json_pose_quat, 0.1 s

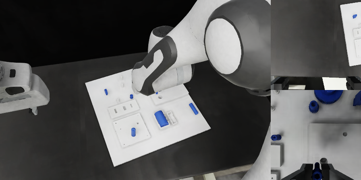R 486 -177 70, -2 0 -100, 19 -98 0, 12. L 328 249 298, -1 -2 -100, 2 -100 2, 78. Camera -8 16 796, 57 -12 -81, -21 -98 0
{"right": {"position": [0.486, -0.177, 0.070], "rotation": [0.000, 0.995, 0.097, -0.009], "gripper": 0.012}, "left": {"position": [0.328, 0.249, 0.298], "rotation": [0.009, 1.000, 0.012, -0.006], "gripper": 0.078}}

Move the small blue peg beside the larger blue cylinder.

{"right": {"position": [0.462, -0.148, 0.074], "rotation": [0.001, 0.996, 0.088, 0.000], "gripper": 0.000}}
